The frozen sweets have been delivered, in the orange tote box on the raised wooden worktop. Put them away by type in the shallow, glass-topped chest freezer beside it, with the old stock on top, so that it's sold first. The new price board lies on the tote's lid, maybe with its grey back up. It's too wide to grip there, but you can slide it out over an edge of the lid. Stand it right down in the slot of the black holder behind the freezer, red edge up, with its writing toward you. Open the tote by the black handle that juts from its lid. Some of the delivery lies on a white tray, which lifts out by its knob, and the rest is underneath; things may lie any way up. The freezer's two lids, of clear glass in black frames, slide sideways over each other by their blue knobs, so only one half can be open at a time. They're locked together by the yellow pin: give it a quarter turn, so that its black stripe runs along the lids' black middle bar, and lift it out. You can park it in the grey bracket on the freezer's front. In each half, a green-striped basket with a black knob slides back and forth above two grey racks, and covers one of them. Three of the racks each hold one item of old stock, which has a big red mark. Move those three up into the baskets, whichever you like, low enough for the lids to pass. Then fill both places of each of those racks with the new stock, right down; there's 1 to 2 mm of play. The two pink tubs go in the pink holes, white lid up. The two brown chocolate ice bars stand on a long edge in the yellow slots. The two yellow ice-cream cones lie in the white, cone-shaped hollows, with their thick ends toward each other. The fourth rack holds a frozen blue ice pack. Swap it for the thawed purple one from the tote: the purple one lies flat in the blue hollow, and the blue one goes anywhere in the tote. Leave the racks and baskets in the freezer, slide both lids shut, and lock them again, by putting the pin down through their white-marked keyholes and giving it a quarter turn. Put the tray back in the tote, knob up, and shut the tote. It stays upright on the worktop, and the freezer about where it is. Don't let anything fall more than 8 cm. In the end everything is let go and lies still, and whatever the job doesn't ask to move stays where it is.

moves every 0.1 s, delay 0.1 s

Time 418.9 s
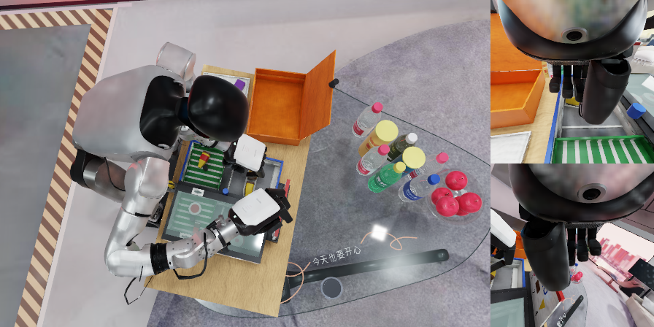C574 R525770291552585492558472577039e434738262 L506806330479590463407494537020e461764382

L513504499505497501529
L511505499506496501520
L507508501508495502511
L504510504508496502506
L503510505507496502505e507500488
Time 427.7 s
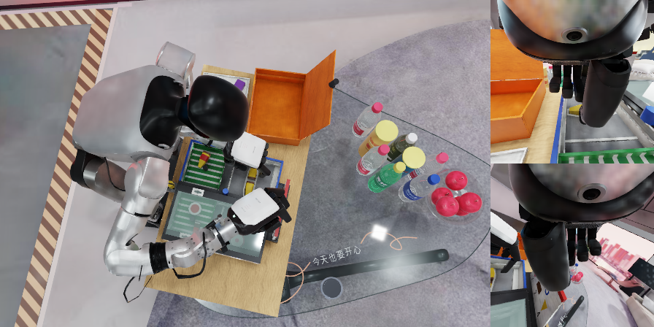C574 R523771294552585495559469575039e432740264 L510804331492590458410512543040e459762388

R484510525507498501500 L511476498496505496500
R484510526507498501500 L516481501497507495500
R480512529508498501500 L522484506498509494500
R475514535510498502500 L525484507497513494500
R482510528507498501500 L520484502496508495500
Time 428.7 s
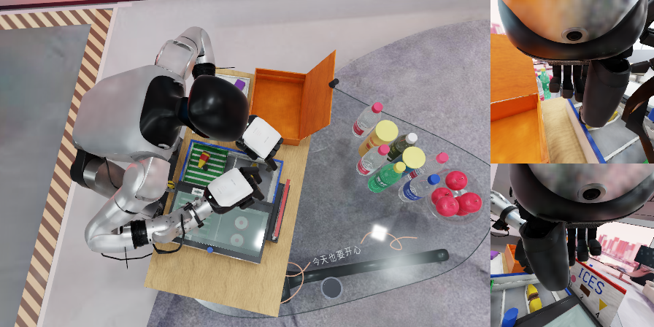C574 R506782314545588513563458566032e418745277 L517799336482590461429515568041e471749406

R471510527506500509500 L521483504496509492500
R465512530507501512500 L521484508497512492500
R475507525505500508500 L518484502496508493500
R474507524504500509500 L516484502496509493500
R469509525504501511500 L515483504496510491500
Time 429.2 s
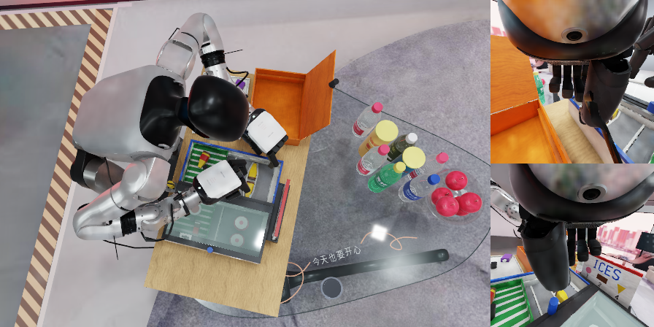C574 R496787320534593516569464562032e411742284 L519798339479590462441519578041e475741411

R462511528505501514500 L515483507496513490500
R463510529506501514500 L513483506495513490500
R463509529506502514500 L511484507495513490500
R464509530506502514500 L511483506495512490500
R468514528505502514500 L510484508496514488500
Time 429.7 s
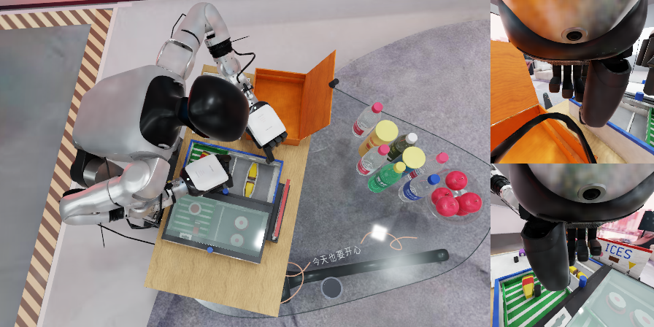C574 R480795327514598517579479557032e406737291 L518797344479591465459525588041e477734413

R472520527504501515500 L507485509496515488500
R476519523504501514500 L506485507496513489500
R484509520504500509500 L502487509497514489496
R490500517504499504500e501500496 L500487510496516488500
R494496515504498502500e501499493 L498487513496519486500
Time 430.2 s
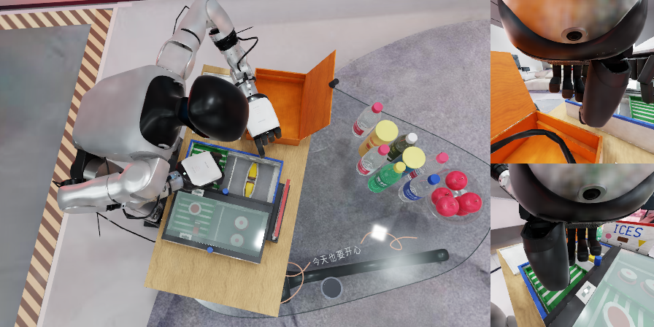C574 R474802330501599516583490554032e405737295 L513796348480592467485530594041e479731414

R496495514505499501500 L496489514496519487500
R496494514505500501500 L502488509497512490500
R495494515505500501500 L502490509498510491500
R496494512504499501500 L503488508497510490500
R499496507 L503489509497511490500
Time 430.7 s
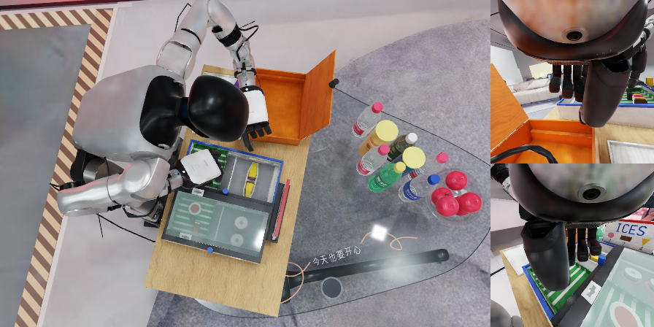C574 R473802333499598519583490555032e405737294 L507795353483594469510533594041e480730414

R500498503 L507490506497507492500
R499499502e502500493 L508490505497505493500
Re502500492 L508490504497505494500
L507489503497506493500
L507489503497506493500
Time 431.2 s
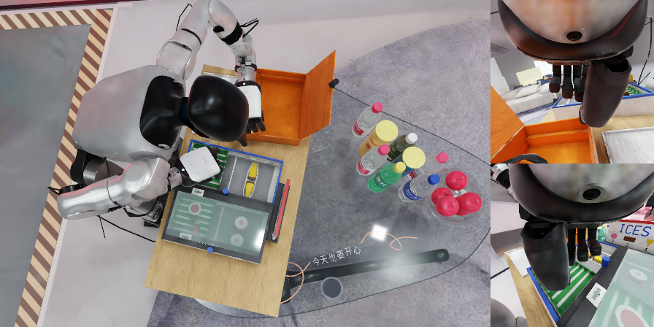C574 R472801334499598520583489555032e405737292 L504796356485594470524533591041e480730414

L506490504496505493500
L509490503497504493500
L511490501497501495500
L512489499497500496500
L513489499497498496500
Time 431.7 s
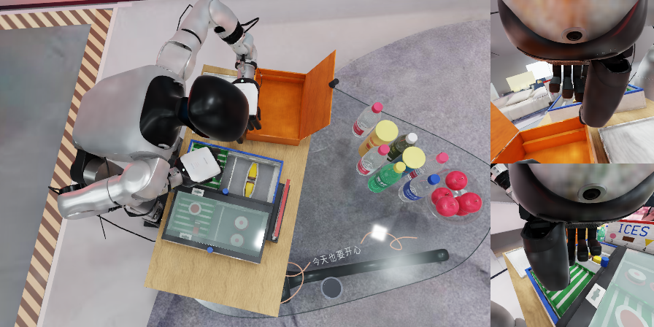C574 R473801334499598520583489555032e405737292 L502796357486594470531533589041e480730413

L513490498497498496500
L513489498497498496500
L512490498498498497500
L509493499
L505496499
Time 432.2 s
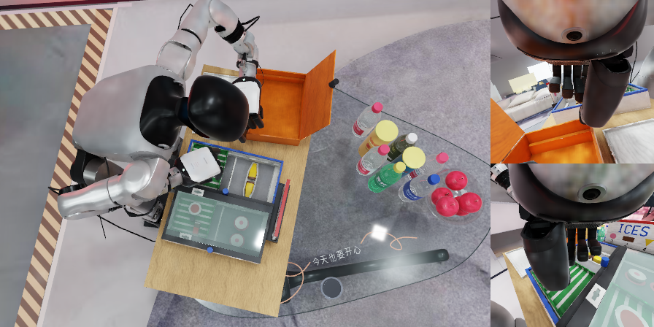C574 R473801334499598520583489555032e405737292 L504793357489594468531534589041e480730414

L503499500
hold
hold
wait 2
R500508500499500502500
R500515500498500504500
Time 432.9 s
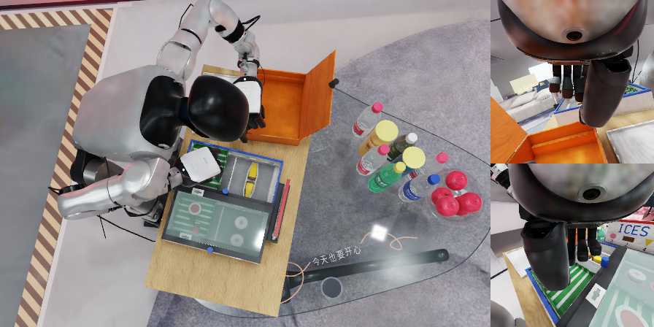C574 R473801334499598520583490555032e406738293 L505793357489594468531534589041e481729414

R498520501498500507500
R496522501498500508500
R496515502499500506500
R495508501499500503500
R497502501500500501471e501500496
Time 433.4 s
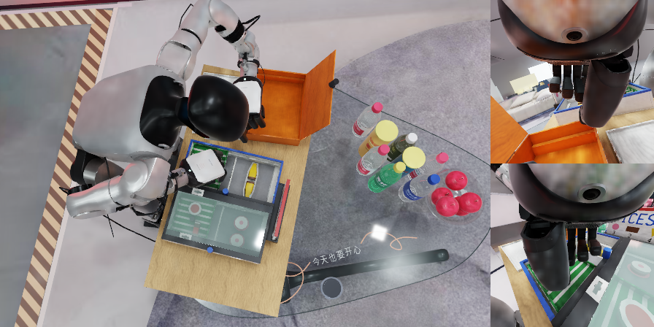C574 R473808334492598517584497555032e408743294 L505793357489594468531534589041e481729414

R498501500500499500471e501500496
R500500501500500500493
R500501500500500500493
R499501500500500500493
R507500498
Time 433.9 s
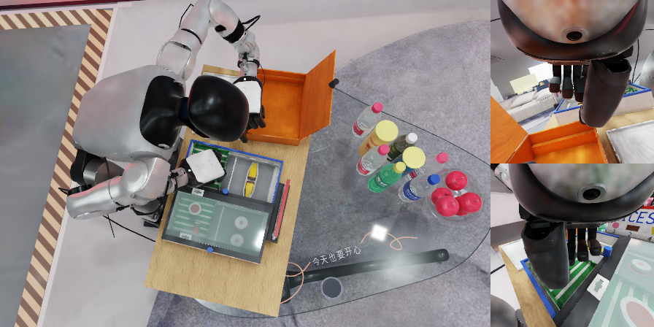C574 R473808334492598517584497554013e409744293 L505793357489594468531534589041e481729414

R514499497
R523500494498500501493
R531500492497501501493
R535499491496501501493
R533500491496502501493
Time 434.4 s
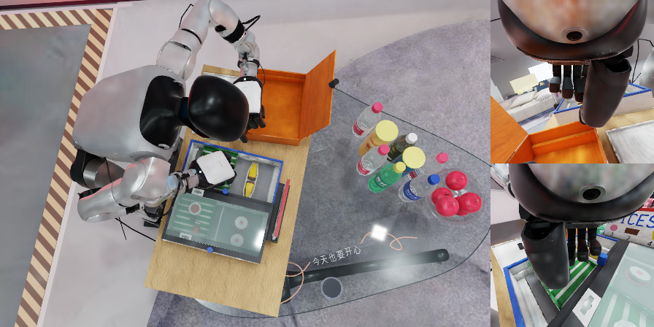C574 R483808331492599514584500555013e415752292 L505793357489594468531534589041e481729414

R532500492497502501493
R533500492497502501493e531524497
R534499491498502499493
R532499492499503498493
R522499495500503498493
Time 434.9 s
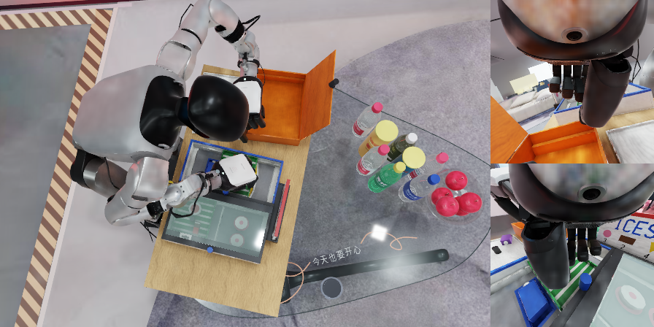C574 R497808328492599508585502553013e426761292 L505793357489594468531534589041e481729414

R521499495501503497493
R521499495501503496493
R522499495501502495493
R519499495501502496493
R514499496501502497493
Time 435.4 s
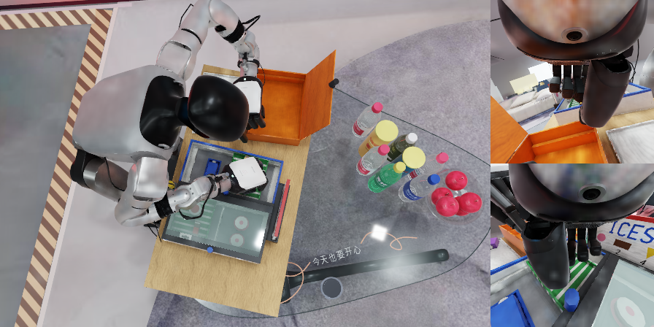C574 R504809326497600509586498551013e431764292 L505793357489594468531534589041e481729414

R512499497
R512499497500501498493
R513499497500501497493
R512499497500501497493
R513499497500501497493
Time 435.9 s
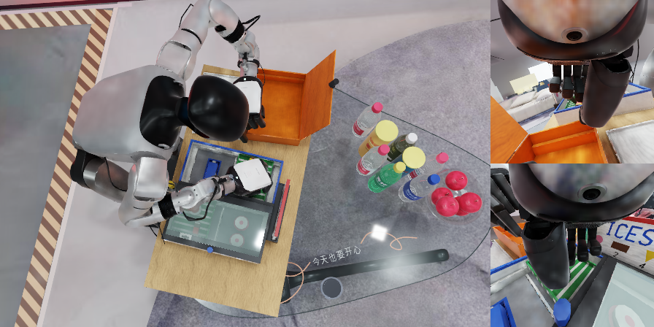C574 R508809325499600510587496550013e433765292 L505793357489594468531534589041e481729414

R511499497
R508499498
R506499499
R505499499
R505499499
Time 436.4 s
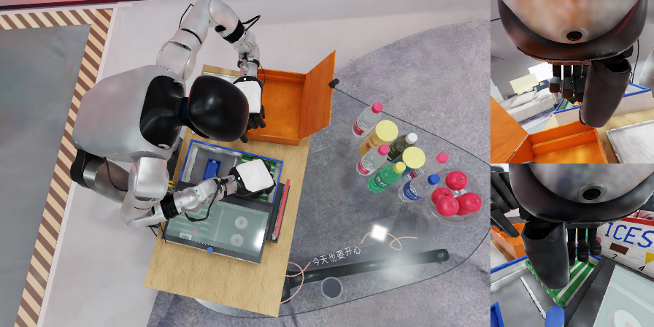C574 R509809325501600509587495549013e434765292 L505793357489594468531534589041e481729414

R504499499
R504499499
R504499499
R504499499
R504499499
R504499499
R504499499
R504499499
R504499499
R504499499
R504499499
R502499499
R500499500
R501499500500501499530
R501499500499501500530
R501499500499500500519
R504498496499501499506
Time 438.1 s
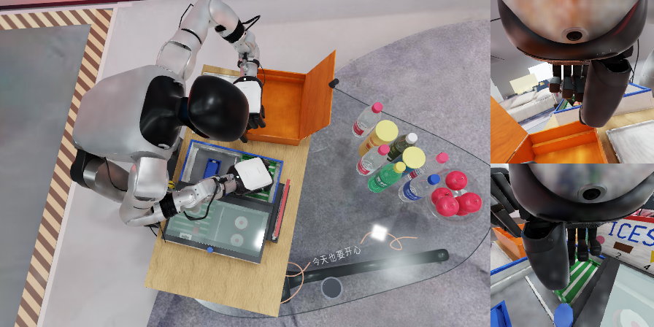C574 R508809327500599511586495550029e433765292 L505793357489594468531534589041e481729414

R505497495499501499505
R505497495499501499505
R505497495499501499505
R505486496499501499505
R505475498500501499505
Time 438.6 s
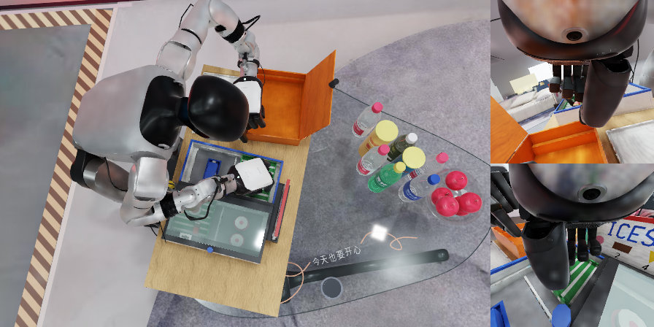C574 R509808325500600509587496550029e434765291 L505793357489594468531534589041e481729414

R502469498499497497505
R497470497499494496505
R491480494496489495505 L491497488502507501507
R487489492495487495505 L482494476504514501507
R490495494496489496505 L480494476504514501500
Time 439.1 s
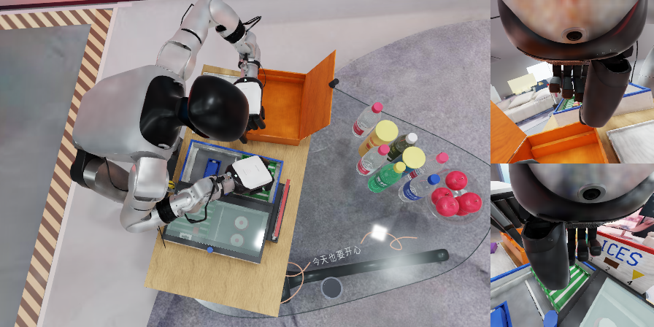C574 R506799322504600503581495559029e434763286 L504792354488595471537531587041e482729413

R494492487494490496505 L476496475505515502508
R497489478490490497505 L474496472506517502508
R498491480492492498505 L478496477504514502506
R501489477491494499505 L478499482504514502507
R502488469489495500505 L480501485505515500507
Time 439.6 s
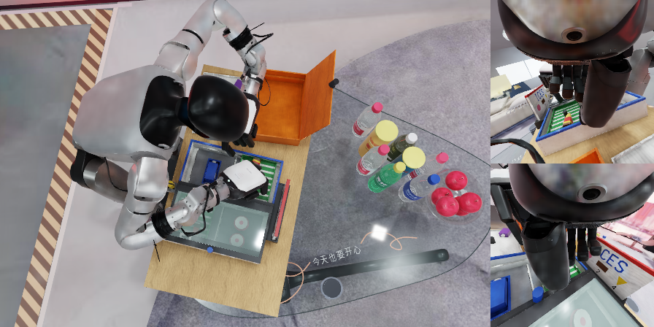C574 R504796315508599491571501570029e434757276 L496790344483597482555525580044e486729411

R503488471490496501505 L484499485504514499506
R505486469490496501505 L483501488505514500506
R506485465488496501505 L484502489506515499506
R506487467488497500505 L486502490505514498505
R506492479494500499505e504494495 L484503492505516498505
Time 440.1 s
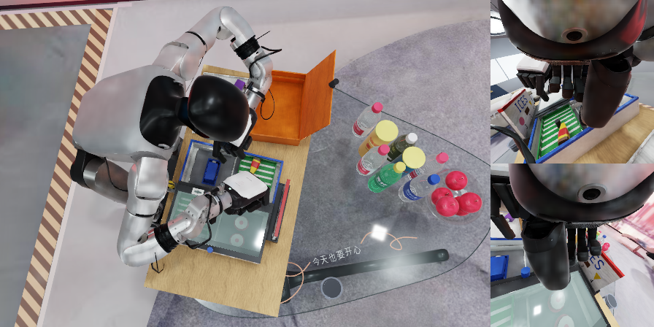C574 R505791302508596473564516575029e438750268 L491791339484599494572516567047e491731406

R505496489498502499505 L483504491506518497505
R504498492499502500505 L483505491507521496505
R504498493500502500505 L483506492508521495505
R504498493500502500505 L484508496508521495505
R504498493500502499505 L484508497508521495505
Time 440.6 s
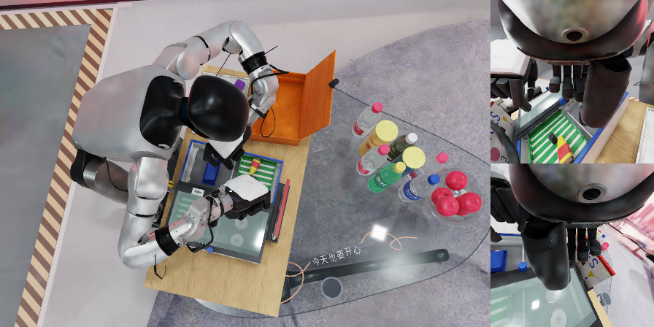C574 R505791300508596472564517575029e439749267 L486793335493599507589504545047e498734397

R503498496500502499505 L486508497508521494505
R502499497500501499505 L486508497508521494505
R501499498500501500505 L488508498508521493505
R501500499500500500505e500505503 L489508497508521493505
R500500500500500500505e500506504 L489508497508521493500e514492464
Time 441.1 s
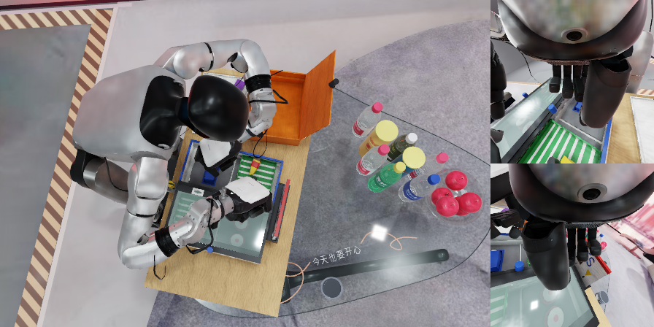C574 R506790299508596472565516574029e439749267 L480796333507598518599490514048e504736384

R500500500500500500505 L490509499508520493500e512489463
R499500499499500500505 L487510500508520495500
R499500500500500500505 L485510498508521496500
R500500500500500500505 L491510498505516498500
R500500500500500500505 L497510501502509500500
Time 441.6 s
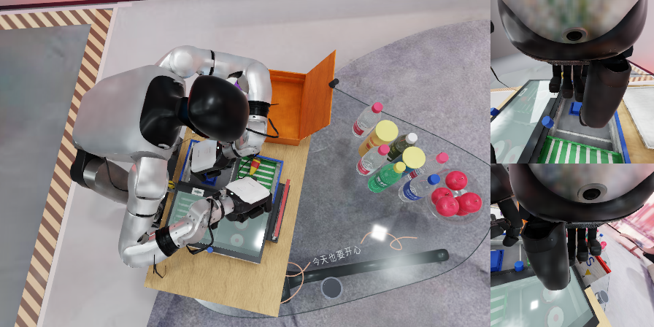C574 R506790299508596472565516574029e439750268 L476801332523595523597481483048e508733370

R500500501500500500505 L498509500500505503500e503491491
R500500501500500500505 L497508496498505503500e503489489
R500500501500500500505 L496507497499505504500
R500500501500500500505 L492507498499505505500
R500500501500500500505 L496505497499504503500
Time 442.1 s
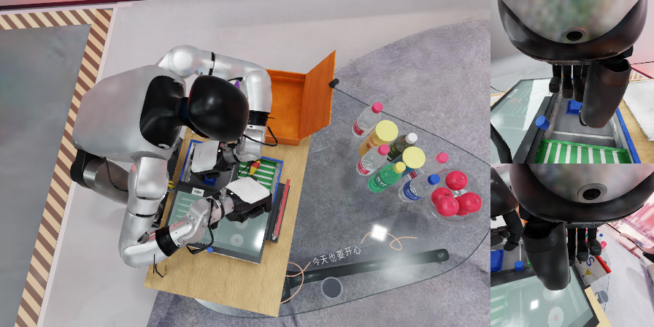C574 R506790299508596472565517574029e439751268 L476805333520596522596485477048e508731365

R500500500500500500505 L498502497499503501500
Re500504503 L498500498e501494495
Re500504503 L497499498e501494495
L496498497
L496499497
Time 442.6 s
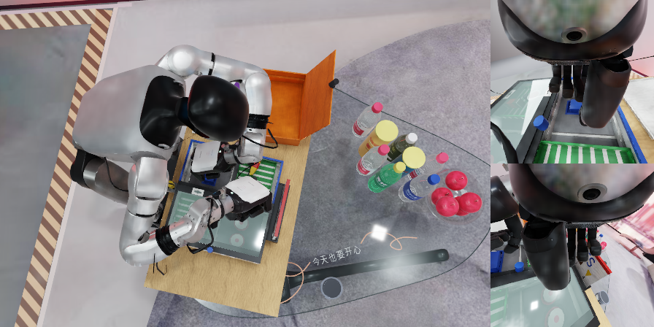C574 R506790299508596472565516574029e439751269 L476806333520596521596486475048e508731364

L498499497
L500499498
hold
hold
hold
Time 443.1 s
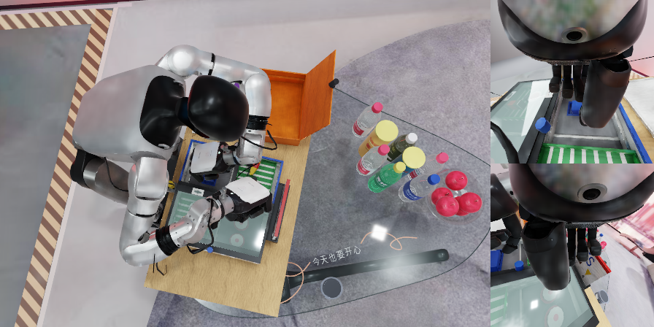C574 R506790299508596472565517574029e439751268 L475805332519596521596486475048e508731363

hold
L499506500498500505500
L498513500496499510500
L499520500494500512500
L501522502495500512500
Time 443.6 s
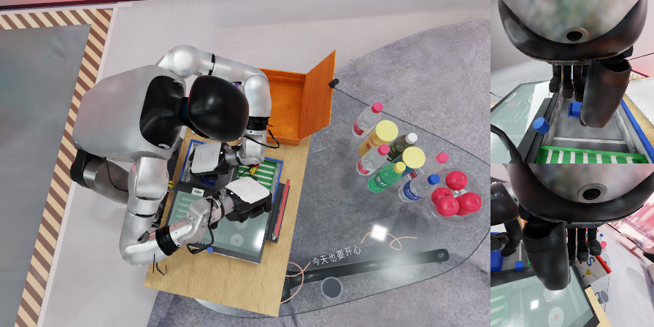C574 R506790299508596472565517574030e439751269 L474808332509598517597495477048e507733363

L503515502497501507500
L503508503
L501503504500501500460
L502504504501500499460
L501504504501500499471
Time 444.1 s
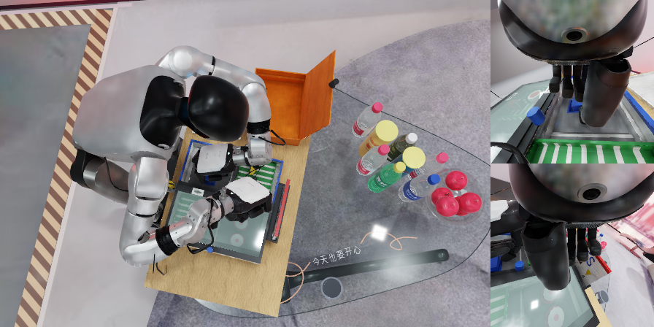C574 R506790299508596472565517574030e439751269 L475811332502599514597501476028e506736362

L501503504501500499477
L500503504501500499477
L500503504501500499477
L500490503
L500477503
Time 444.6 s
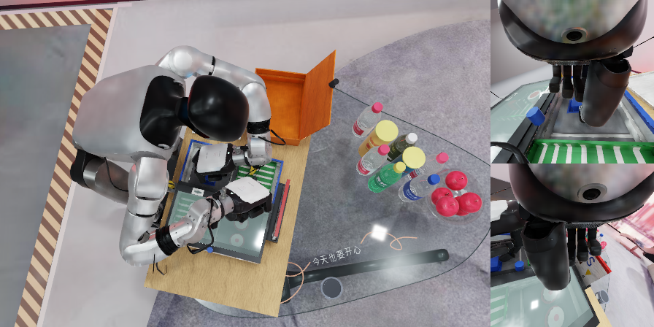C574 R506790299508596472565517574030e439751269 L475811332503599514597500475028e507733362

L499465501
L496460497e510465502
L504466502498492503490e509467513
L512474510499484504490
L517483515499478505490
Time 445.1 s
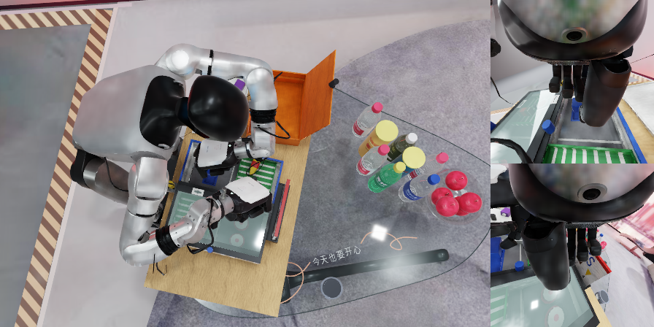C574 R506790299508596472565517574030e439751269 L479798335502599515599500485028e510723368

L520487513498478503490
L523489512498478503490
L524491514498478503490
L524491514498477503490
L525490513497477503490
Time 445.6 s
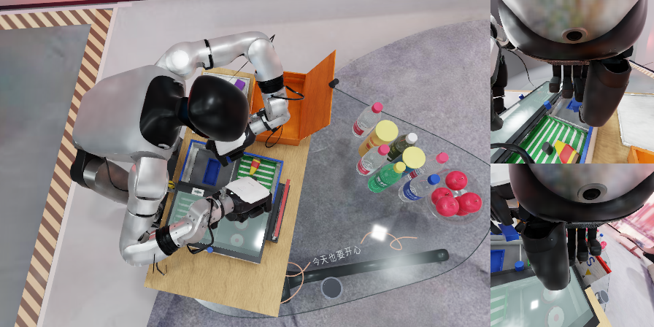C574 R506790299508596472565517574030e439751269 L490795343495599514598502519028e509719383

L525490513498477503490
L526490513498477502490
L526492514498476502490
L526493515497476502490
L526495517498476501490
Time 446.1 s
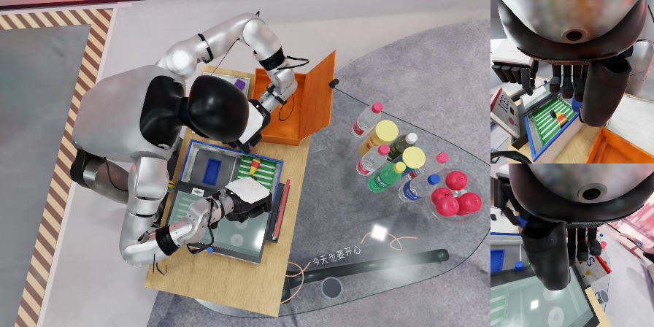C574 R506790299508596472565517574030e439751269 L501792350488599510585505552028e505717394

L526496518498476501490
L525498519498476500490
L524501521498475500490
L523503524499475499490
L524506526500475499490
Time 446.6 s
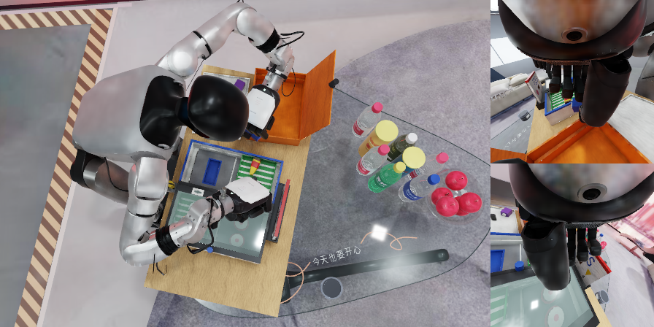C574 R506790299508596472565517574030e439751269 L510793359483598505562506579028e500718401

L523509528501476498490
L523512531501475498490
L522513534501475497490
L522513534501475497490
L518506522501483496490
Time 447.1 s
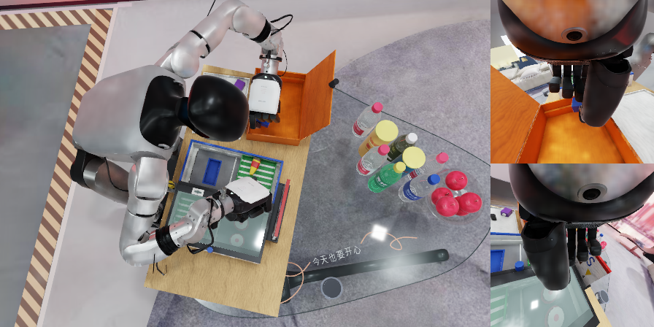C574 R506790299508596472565517574030e439751269 L517800372482598502531504595028e496721404

L516507519501486497490
L513510518501488497490
L511510517501489498490
L510506509500494498490
L508504505500497498490
